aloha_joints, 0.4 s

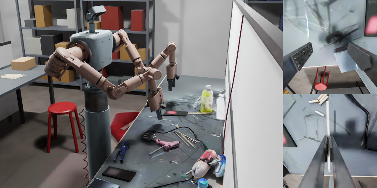R joints -41 106 47 -63 22 95 54, 459 13 57, 18 14 -97, -9 -98 -16, 4. L joints -128 -107 85 -104 26 138 15, 431 417 132, 3 1 -100, -2 -100 -1, 82. Camera 950 -1675 861, -32 88 -34, 94 34 0
[-2.234, -1.869, 1.485, -1.816, 0.451, 2.403, 0.254, 1.00, -0.718, 1.842, 0.814, -1.099, 0.386, 1.658, 0.939, 0.04]

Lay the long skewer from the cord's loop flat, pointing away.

[-2.234, -1.869, 1.485, -1.816, 0.451, 2.403, 0.254, 1.00, -0.764, 1.902, 0.724, -1.044, 0.413, 1.519, 0.955, 0.00]
